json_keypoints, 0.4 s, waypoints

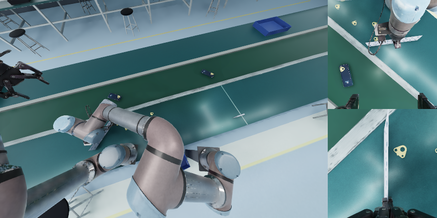R 148 507 79, 4 10 -99, -37 -92 -11, 2. L 271 612 438, 0 0 -100, -87 50 0, 88. Camera 61 5 778, 38 5 -92, 6 -100 -3
{"right": {"points": [143.2, 494.5, 198.4, 151.8, 516.9, 80.3, 143.7, 496.9, 78.0]}, "left": {"points": [270.9, 612.3, 558.3, 224.6, 639.2, 438.2, 317.8, 585.6, 438.3]}}

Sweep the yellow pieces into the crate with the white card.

{"right": {"points": [146.4, 485.1, 197.8, 154.6, 506.4, 79.6, 147.0, 487.5, 77.4]}, "left": {"points": [271.1, 612.3, 558.2, 224.7, 639.2, 438.1, 317.9, 585.6, 438.2]}}
